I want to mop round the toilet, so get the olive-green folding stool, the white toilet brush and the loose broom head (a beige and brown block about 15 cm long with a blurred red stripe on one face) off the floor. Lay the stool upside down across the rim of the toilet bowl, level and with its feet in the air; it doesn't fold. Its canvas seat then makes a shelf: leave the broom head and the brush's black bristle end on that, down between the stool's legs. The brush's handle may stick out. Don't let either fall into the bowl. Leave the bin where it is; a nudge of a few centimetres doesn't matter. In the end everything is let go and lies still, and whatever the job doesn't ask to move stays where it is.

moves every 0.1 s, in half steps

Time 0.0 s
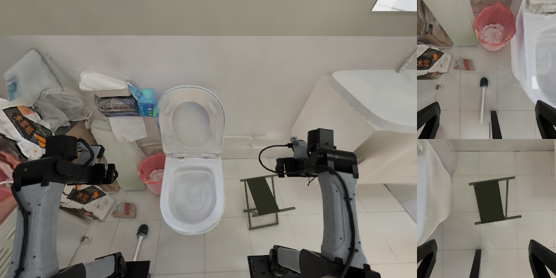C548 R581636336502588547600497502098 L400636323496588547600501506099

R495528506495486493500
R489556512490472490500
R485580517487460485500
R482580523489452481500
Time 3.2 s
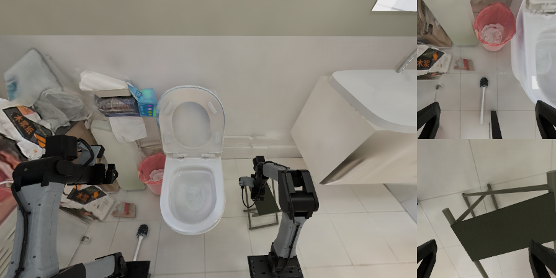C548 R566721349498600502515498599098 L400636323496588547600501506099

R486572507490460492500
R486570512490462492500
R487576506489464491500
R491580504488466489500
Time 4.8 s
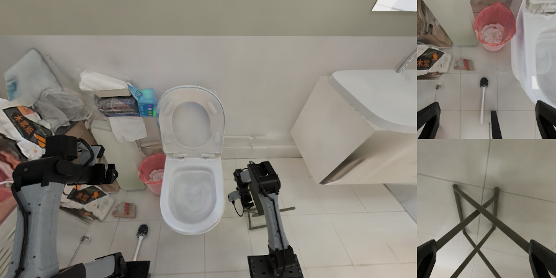C548 R561761352522597490481515597098 L400636323496588547600501506099

R505522479489500488500
R506522474488500489500
R504522471485500489500
R504522471485500489500
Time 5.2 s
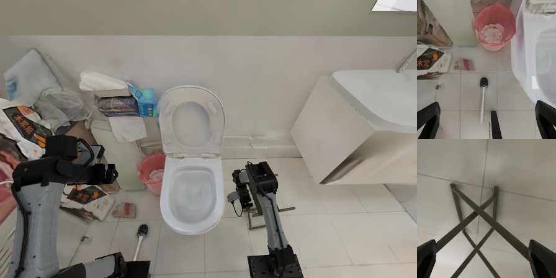C548 R561763352525596490482515597098 L400636323496588547600501506099

R504516471486498490500
R506508467485498493500
R507504468485498493500
R507504468485500493500
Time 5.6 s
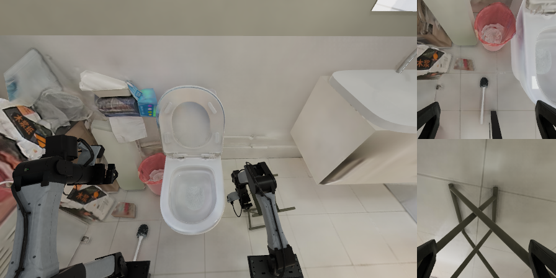C548 R561764352526596490482515597098 L400636323496588547600501506099

R507504468487500495500
R507506468485498496500
R506504469485498496500
R503504476488498496500
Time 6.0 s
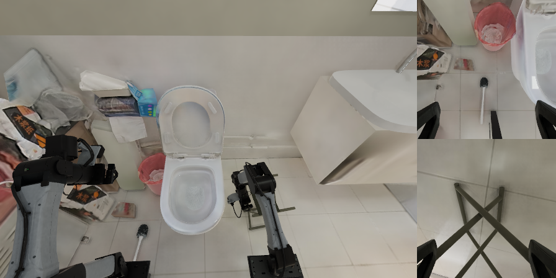C548 R561765349528595486482520596098 L400636323496588547600501506099

R501500487493500497500
R501498497
hold
hold
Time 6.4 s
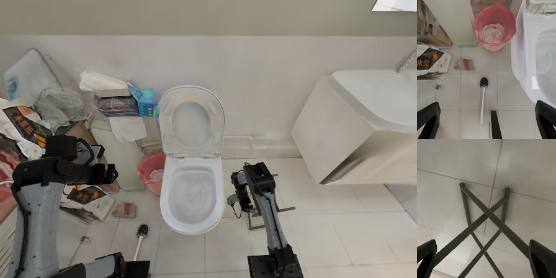C548 R561765348529594483482522596098 L400636323496588547600501506099

hold
R503518498508496490500
R504538492514492478500
R511564488516490470500
R517580483515490465500
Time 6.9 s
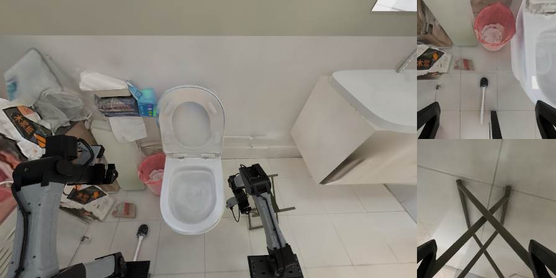C548 R562771346539591487480522596098 L400636323496588547600501506099

R530582491515492463500
R539574507517494461500
R539560522522492461500
R543548524522492458500
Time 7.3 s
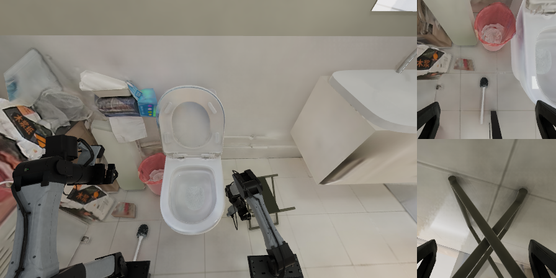C548 R567784343556582492481522596098 L400636323496588547600501506099

R547536519519490460500
R546528514515492463500
R544518514514492468500
R529508514511494478500
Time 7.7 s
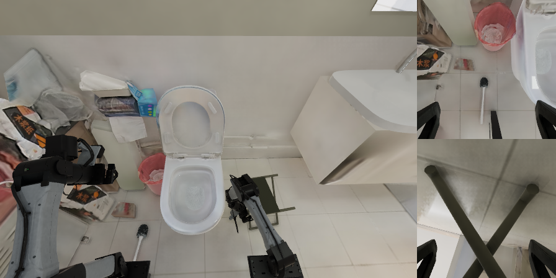C548 R573790344569572499480521596098 L400636323496588547600501506099

R528502512510496479500
R525502515509496482500
R526504509507496483500
R527504501503496483500
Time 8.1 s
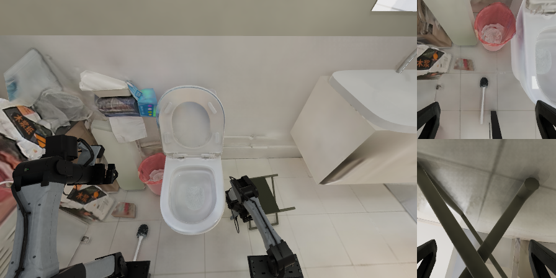C548 R575792346574567503480518596098 L400636323496588547600501506099

R528504498503496483500
R526504502503496483500
R524502503504496485500
R520498501502498489500
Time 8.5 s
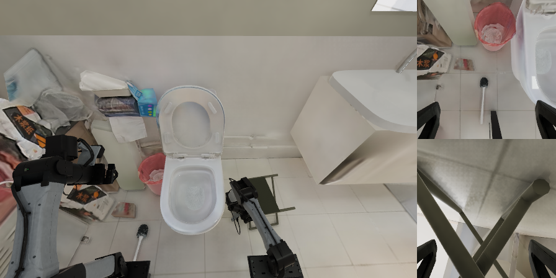C548 R577793346578563505479518596098 L400636323496588547600501506099

R517496500502500492500
R513494501501500494500
R512496499
R512496496
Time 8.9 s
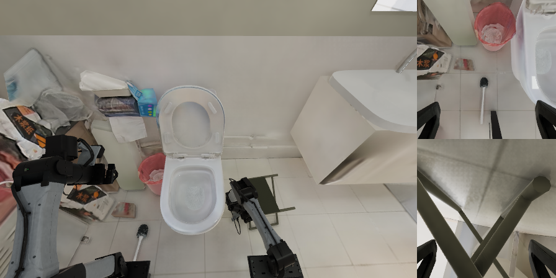C548 R578793346579562506479518596098 L400636323496588547600501506099

R512496496
R511498495
R509498496
R508498494
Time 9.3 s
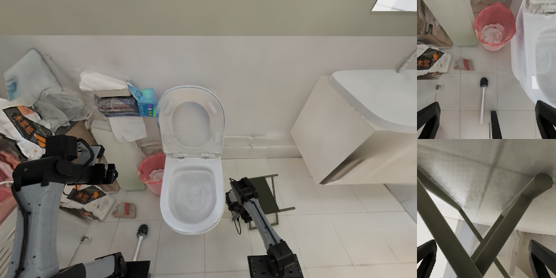C548 R578793346579561506479518596098 L400636323496588547600501506099

R507500495
R505500497
hold
hold
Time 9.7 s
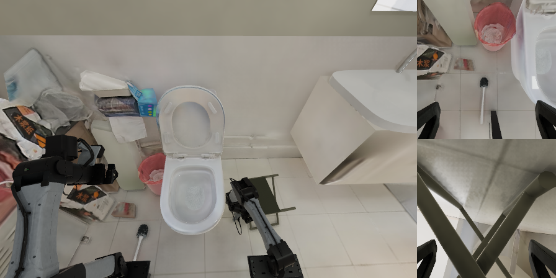C548 R579792346580560506479519596098 L400636323496588547600501506099

hold
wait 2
R498502501501500502494
R498502501501500502494
R498502501500500500488
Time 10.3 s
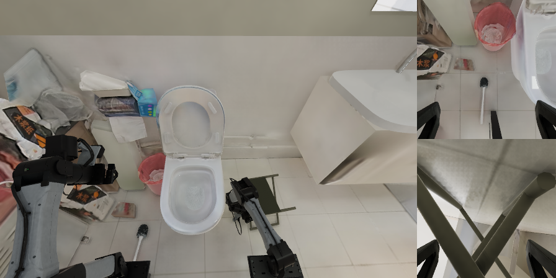C548 R579792346580560506479518596091 L400636323496588547600501506099

R497500499500500500488
R497500499500500500488
R498500501500500500488
R498500501500500500488
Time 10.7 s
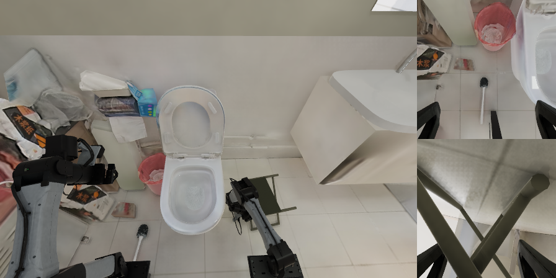C548 R579793346580560506479519596073 L400636323496588547600501506099

R498500501500500500488
R498500501500500500488
R499500498500500500488
R499500498500500500488
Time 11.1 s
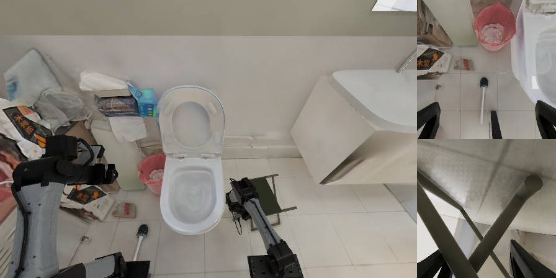C548 R579793345580560506479519596056 L400636323496588547600501506099

R499498498500500500488
R497498502503502501488
R496498505506502501488
R496498508506502501488
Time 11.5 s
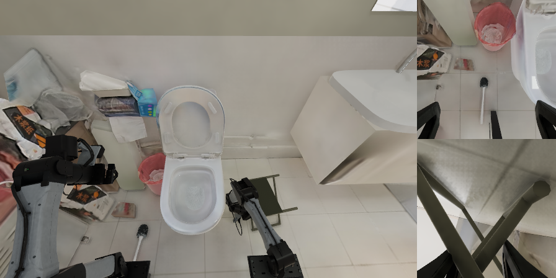C548 R580793344580559504478522595043 L400636323496588547600501506099

R495500511507502503488
R495500511507502503488
R495500511507502503488
R495500511508502504488
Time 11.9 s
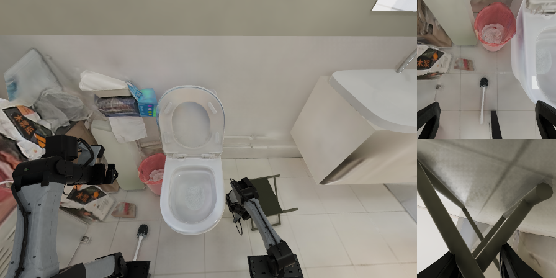C548 R580792344581559504478523595038 L400636323496588547600501506099

R495502511508502504494
R495502511508502504494
R495502511508502504494
R494502509507502503504
R494502509507502503500
R492502510507502503500
R495502511507502503500
R494502509507502503500
R496500508505502504500
R496500508505502504500
R496500508505502504500
R496500508
R496500508
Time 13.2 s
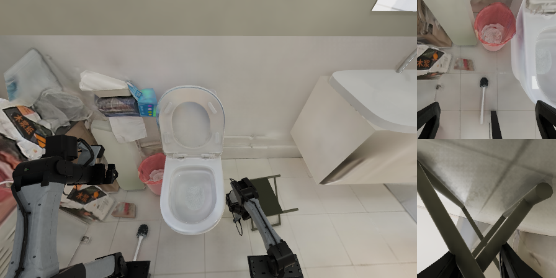C548 R580792344581559505478522595038 L400636323496588547600501506099

R496500508
R496500508
R496500508
R496500508
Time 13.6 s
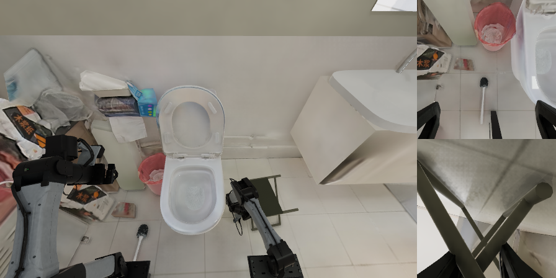C548 R580792344581559505479521595038 L400636323496588547600501506099

R500478507501502512500
R504456509499502520500
R510434510496506532500
R512424514489504537500
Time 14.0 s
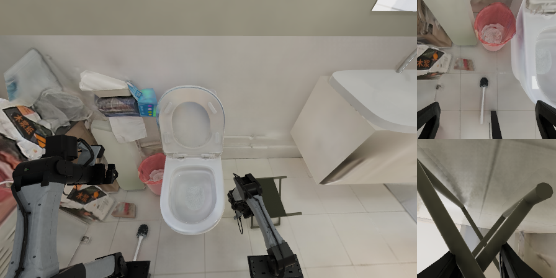C548 R581785346573568505483511598038 L400636323496588547600501506099

R517422507483502536500
R522424497478498532500
R528426488477498530500
R532426480476498529500
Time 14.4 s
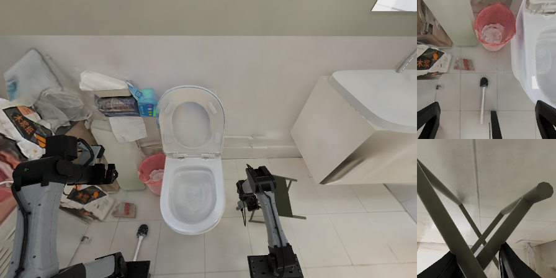C548 R583773350556583503491503600037 L400636323496588547600501506099

R536434475476498529500
R534442469474498530504
R529460461476496531500
R523472452477496533504
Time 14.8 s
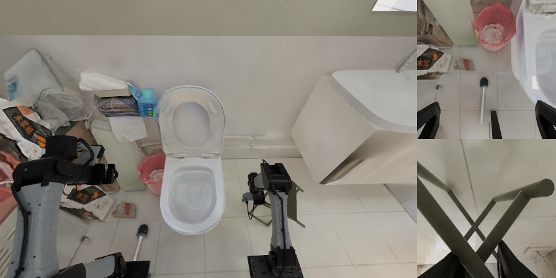C548 R589764354540592504501496600033 L400636323496588547600501506099

R516482450478494535500
R510490447479494536504
R502494447481492535504
R498496448483490536504
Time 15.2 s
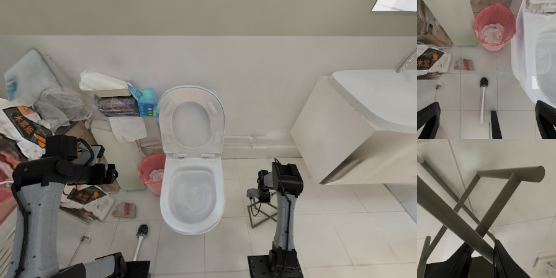C548 R591760357522597508511489599025 L400636323496588547600501506099

R495504440478486525504
R494508436473482514504
R494510439472478505504
R496510437472478502504
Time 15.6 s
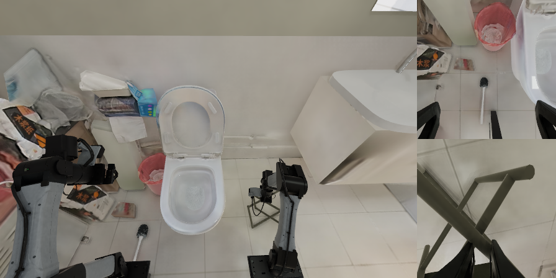C548 R591759357514598511513487598019 L400636323496588547600501506099

R496510435470478502504
R500510430467478498504
R500514427467480498504
R501512431469482497504
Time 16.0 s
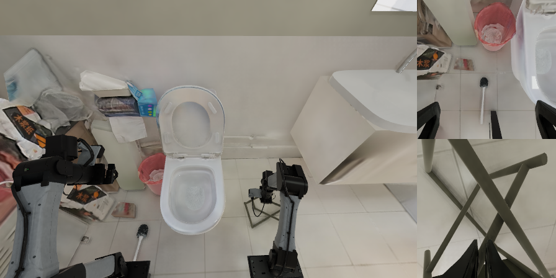C548 R591759355513599508509490599010 L400636323496588547600501506099

R500500500500500500504
R500500500500500500504
R499500506503502501504
R500500500500500500504
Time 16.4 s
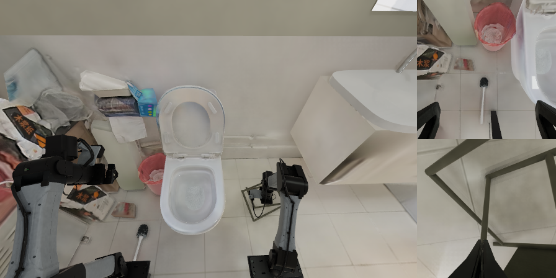C548 R591759354513599507508492599001 L400636323496588547600501506099

R499500498500500500504
R499500498500500500504
hold
hold
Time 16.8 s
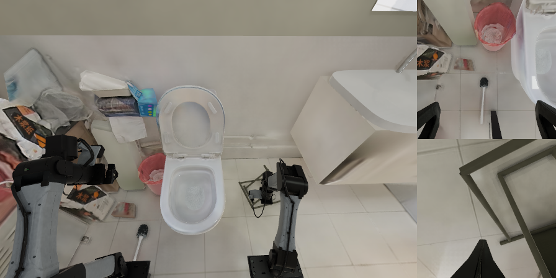C548 R591760353513599507508492599000 L400636323496588547600501506099

hold
R484502509503516498540
R470502516505530494540
R458506524508542490529
